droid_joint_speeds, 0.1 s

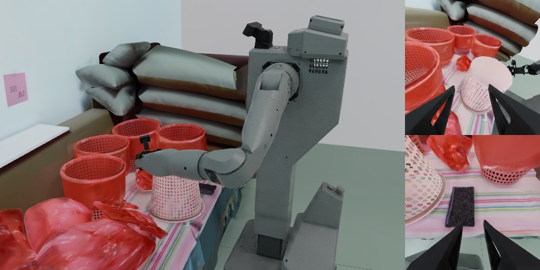R joints 24 -38 34 112 -39 -11 -36, 356 -168 88, 78 7 -62, 8 -100 -2, 40. L joints -3 67 -17 -103 56 10 43, 512 288 347, 40 -85 -36, -85 -48 19, 67. Camera -275 1617 1016, 35 -87 -34, -93 -38 0

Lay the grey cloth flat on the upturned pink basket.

[0.01, 0.01, 0.01, 0.00, 0.01, 0.01, 0.00, 0.56, -0.01, 0.01, -0.01, -0.02, 0.00, -0.01, -0.01, 0.25]
